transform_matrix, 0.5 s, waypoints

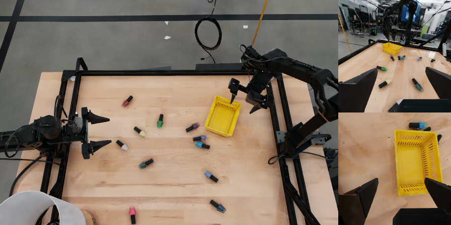R 160 -274 92, -34 32 -88, 40 90 17, 80. L 31 230 165, 16 -97 -17, -98 -18 11, 80. Camera -294 1 1034, 41 1 -91, 0 -100 -1
right matrix: -0.850 0.400 -0.341 0.160 0.294 0.900 0.323 -0.274 0.436 0.174 -0.883 0.092; gripper: 0.080
left matrix: 0.136 -0.977 0.163 0.031 -0.145 -0.183 -0.972 0.230 0.980 0.109 -0.166 0.165; gripper: 0.080

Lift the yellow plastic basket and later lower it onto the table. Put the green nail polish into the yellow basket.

right matrix: -0.814 0.353 -0.461 0.176 0.206 0.918 0.338 -0.286 0.543 0.180 -0.820 0.088
